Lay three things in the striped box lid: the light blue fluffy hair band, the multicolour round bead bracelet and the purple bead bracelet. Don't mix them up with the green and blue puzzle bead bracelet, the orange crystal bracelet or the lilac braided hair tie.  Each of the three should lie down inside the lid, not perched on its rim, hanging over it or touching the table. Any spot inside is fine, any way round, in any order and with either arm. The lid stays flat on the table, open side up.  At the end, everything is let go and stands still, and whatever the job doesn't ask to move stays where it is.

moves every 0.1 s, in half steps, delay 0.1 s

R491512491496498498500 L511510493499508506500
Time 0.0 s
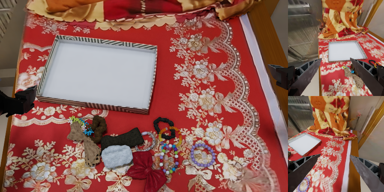C561 R578629345472559576594501535082e634580228 L432633332516562577598501480083e398608210

R481524484492498495500 L523520488499516512500
R470536475487496493500 L536530479498524518500e487456493
R462544471483492492500 L540536475496530522500e486446497
R457548468483492492500 L545544470494532524500
R455552466485494493500 L549544470496530522500
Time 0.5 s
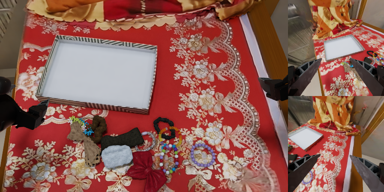C561 R573637340473568569593499538082e634582231 L438639328520566573591514462083e396601209

R468534475490494497500 L534530479497518512500
R468536473488494497500 L534532477497518512500
R465546469487496493500 L542538474498526518500
R464540473488496495500 L538534475497522514500e493466515
R464540473488494497500 L538534475497520514500e492460523
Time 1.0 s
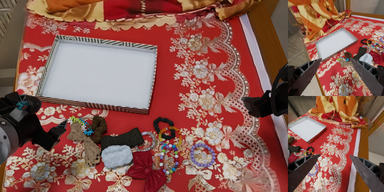C561 R564647333475576559591498541082e633586237 L449648322525570567578526443083e395595212

R463546469486494495500 L544540474496524520500
R466540471488494495500 L536532477497520514500
R464538471488494495500 L536534475497522516500
R461548467485494493500 L545540472496526518500
R464538473488494497500 L536534475497520514500
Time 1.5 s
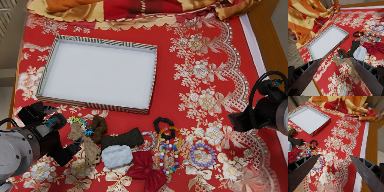C561 R558656327477583551590497544082e632591242 L457655317526574562564534431083e394586219

R462538473488494497500 L534534475497520516500
R463546469487496493500 L543540472496526520500
R466538473488496497500 L536534473497522514500
R464538473488494497500 L536534475497522516500
R467546469485494493500 L542540474496528520500e529458585
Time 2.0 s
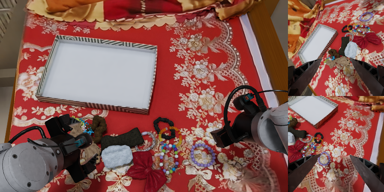C561 R550667320480589541588498548082e628598251 L466664311526579555543541420083e396574234

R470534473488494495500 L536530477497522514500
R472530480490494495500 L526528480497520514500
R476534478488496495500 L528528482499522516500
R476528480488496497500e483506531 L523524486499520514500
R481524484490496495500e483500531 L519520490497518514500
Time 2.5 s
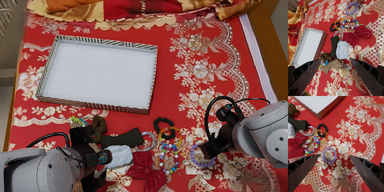C561 R544675314482593531586499551082e624604257 L473671307525584549523544413083e402569248

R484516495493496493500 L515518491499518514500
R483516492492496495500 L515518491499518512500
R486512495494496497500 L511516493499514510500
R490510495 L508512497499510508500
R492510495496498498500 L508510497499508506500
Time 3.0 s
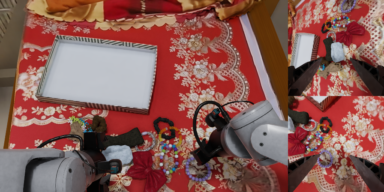C561 R541679312485596524584500554082e621605262 L476675304523587544506544410083e407567257

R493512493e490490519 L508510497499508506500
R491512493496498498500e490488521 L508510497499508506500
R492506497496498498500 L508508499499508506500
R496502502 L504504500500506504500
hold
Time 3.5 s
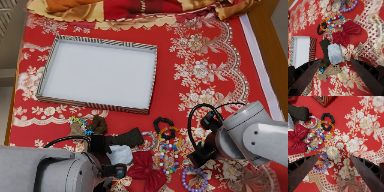C561 R540682310486597520584500554082e619604265 L478678303522588542498543410083e410566261

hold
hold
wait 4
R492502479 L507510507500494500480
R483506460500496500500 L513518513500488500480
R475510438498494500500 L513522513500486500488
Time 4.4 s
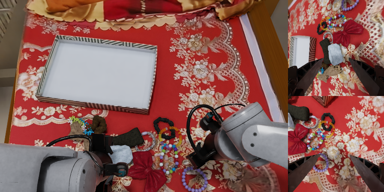C561 R538682307486597521583500555082e619605265 L479679305520588543501544410064e412568263

R477510436498494500500 L507522511500486500500
R479508442 L503520506500488500500
R485518461500496500500 L504516504500488500500e520504522
R490524471e493504507 L502514504500488500500e522498522
R492526475498496500500e495500508 L500512504500490500500
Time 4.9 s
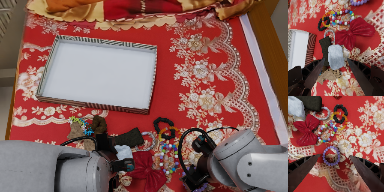C561 R534685297486597520582500558082e618607265 L480683307515588545511544411064e415572268

R493516485 L498510502498492500500
R497514492 L500508504500494500500e517494513
R498516496498498500500 L499508506500494500500e523490518
R500518496 L498508504
R500516496 L500506504500496500500
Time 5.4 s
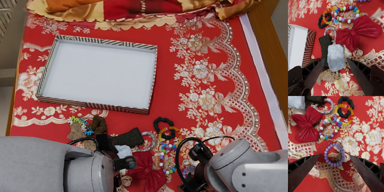C561 R533689295486597520580500560082e618607266 L480686308512588546517543411064e418572272

R501516494 L500508502
R498514496 L500506502500496500500e521490514
R498508496 L500502502e519488514
R498504496
hold
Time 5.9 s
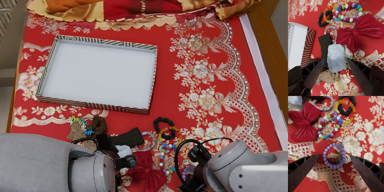C561 R533691294486597519580500560082e617608266 L480687309511588546519543412064e421571274

hold
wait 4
R500500500500498500470 L500500500500500500469
R500500500500498500470 L500500500500500500469
R502500500500500500482 L500500500500500500481
R502500500500500500494
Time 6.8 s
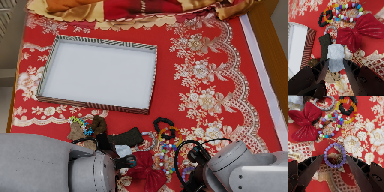C561 R533692294486597519580500561058e617608266 L480687309511588546519543412036e421571274

hold
hold
hold
hold
hold
R500486500 L500486500
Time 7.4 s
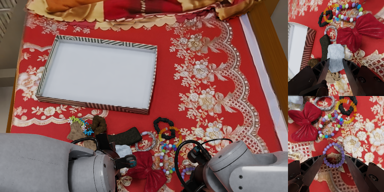C561 R533692294485597519579500561053e617608266 L480687309511588546519543412034e421570273

R500472500 L500474500
R497438516 L497442506
R492414523 L495416514
R480410550 L484412541
R470420566 L477422558
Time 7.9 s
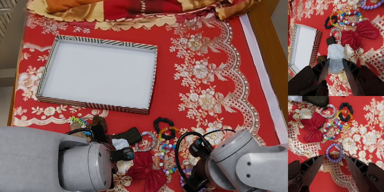C561 R532680295486598517580501561053e618604267 L478675310511589545519542411034e418563269

R478452550506500501500 L480454544
R490478525 L492480519
R500496504
R500498504
R500498504
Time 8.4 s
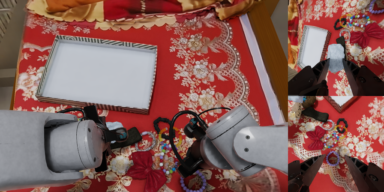C561 R529672302485597518580500561053e615601272 L475667317510588546519544412034e417557264

R500498504e500490504
R500498504
R500496504
R500496504
R498498502
R498498502
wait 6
R513516493500502500476
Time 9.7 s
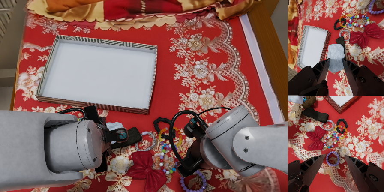C561 R529672302486597519580500561053e615601272 L475667317511588546519544412034e417557264

R523532486500504500476
R535550471498506500486
R537554469496506500500
R533546471494504499500
R524540480496506500500
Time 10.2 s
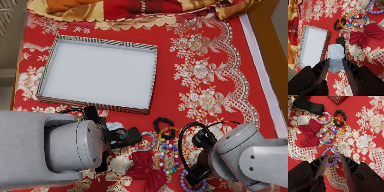C561 R535680299486597521581500558029e619602267 L475667317511588546519544412034e417557264

R517536485
R513534487
R511528489498504500500
R507518493
R505516492
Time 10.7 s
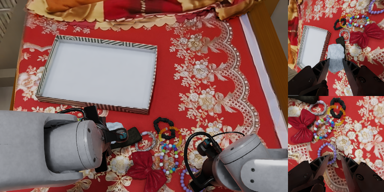C561 R538687296486597521583500556029e620604264 L475667317511588546519544412034e417557264

R502516496
R502518496498502500500
R500518496
R500518496498502500500
R501514494
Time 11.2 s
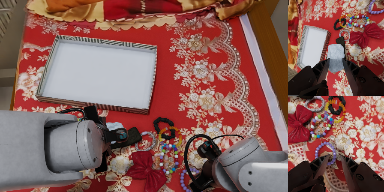C561 R538691296487597521584500555029e620605264 L475667317511588546519544412034e417557264

R500508496
R500504496
hold
hold
hold
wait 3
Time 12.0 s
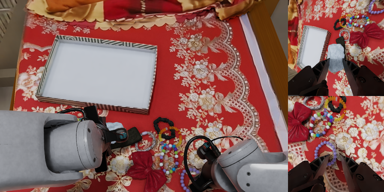C561 R538692296487597520584500554029e620606264 L475667317511588546519544412034e417557264

hold
R500500500500502500477
R500500500500502500477
R500500500500500500488
hold
hold
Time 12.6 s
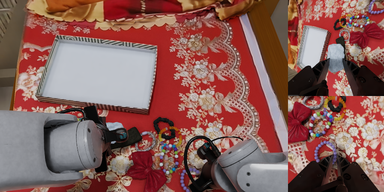C561 R538692296487597520584500554007e620606264 L475667317511588546519544412034e417557264

hold
R500486500
R500472502
R495438514
R490414523
R476410546
R465420559
